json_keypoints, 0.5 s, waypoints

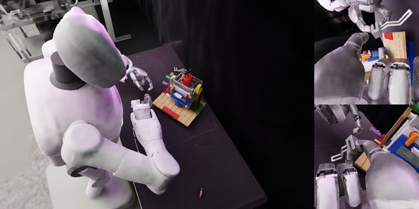R 341 102 108, 42 91 -3, 35 -13 93, 15, tips -46 -82 193, -45 -105 193, -27 -77 96, -7 -80 91, 11 -88 81. L 350 159 121, -12 -96 -26, 82 5 -57, 36, tips -50 73 194, -50 119 195, -27 77 97, -6 80 92, 12 87 83. Camera 120 -559 1063, 22 52 -83, 92 -40 -1
{"right": {"points": [290.9, -6.9, 111.7, 334.9, 104.4, 92.1, 347.0, 99.8, 124.1], "thumb": [-46.5, -82.3, 192.8], "index": [-44.8, -105.1, 193.4], "middle": [-27.1, -77.3, 96.4], "ring": [-6.6, -79.8, 91.0], "little": [11.0, -87.9, 81.0]}, "left": {"points": [364.6, 273.6, 152.7, 372.9, 160.1, 105.3, 326.7, 157.3, 137.7], "thumb": [-50.5, 72.6, 194.5], "index": [-49.9, 119.1, 195.3], "middle": [-27.2, 77.1, 97.2], "ring": [-6.5, 80.5, 92.4], "little": [12.0, 87.3, 83.3]}}

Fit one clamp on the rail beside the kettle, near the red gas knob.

{"right": {"points": [290.9, -6.9, 111.6, 337.4, 103.4, 98.8, 344.5, 100.8, 117.3], "thumb": [-46.6, -82.0, 192.9], "middle": [-27.0, -77.2, 96.6], "ring": [-6.6, -79.9, 90.9], "little": [11.0, -88.0, 80.9]}, "left": {"points": [361.4, 249.1, 146.1, 370.8, 135.5, 99.2, 324.6, 132.4, 131.0], "little": [12.0, 87.4, 83.1]}}
